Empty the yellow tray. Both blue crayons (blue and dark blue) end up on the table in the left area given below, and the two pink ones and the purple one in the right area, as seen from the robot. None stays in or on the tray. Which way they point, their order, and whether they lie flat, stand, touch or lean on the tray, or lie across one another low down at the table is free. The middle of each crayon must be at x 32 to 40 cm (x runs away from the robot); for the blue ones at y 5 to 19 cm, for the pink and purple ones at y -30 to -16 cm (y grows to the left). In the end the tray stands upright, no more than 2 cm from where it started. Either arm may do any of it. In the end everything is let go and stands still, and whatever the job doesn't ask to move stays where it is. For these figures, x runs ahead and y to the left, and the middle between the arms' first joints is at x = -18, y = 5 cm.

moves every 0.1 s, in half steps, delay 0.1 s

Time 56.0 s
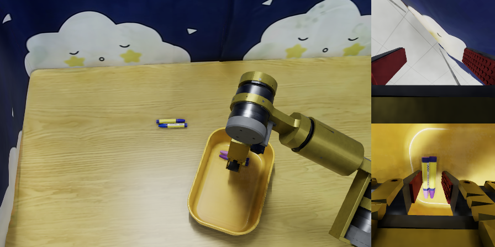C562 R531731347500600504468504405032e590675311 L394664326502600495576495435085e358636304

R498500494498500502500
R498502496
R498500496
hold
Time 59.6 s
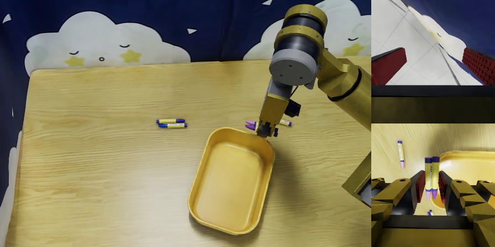C562 R545706356500600501468501405021e598660322 L394664326502600495576495435085e358636304

R532532550500502506500e514520491
R555548567500504504500e519526487
R574562572e521530483
R591572567e523532481
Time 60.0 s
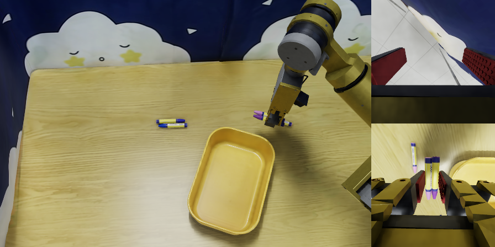C562 R555715370497600502468501405021e601665319 L394664326502600495576495435085e358636304

R599576555500500498500e525532479
R598572541498500496500e521528481
R581560524498500496500e515520485
R550536511e510514491
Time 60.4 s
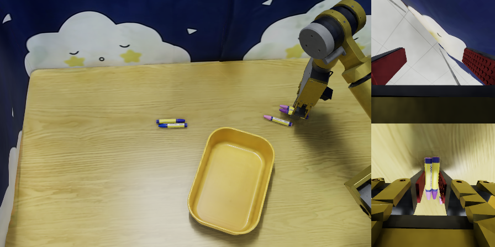C562 R575730380499600501468501405021e605670316 L394664326502600495576495435085e358636304

R520514503e504504496
R504504500
hold
hold
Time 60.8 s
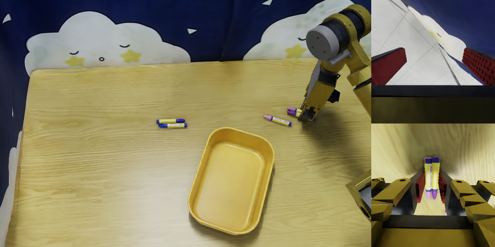C562 R577732380499600501468501405021e606672315 L394664326502600495576495435085e358636304

hold
R500498502500500500520
R502500500500500498520
R500500500500500500516
hold
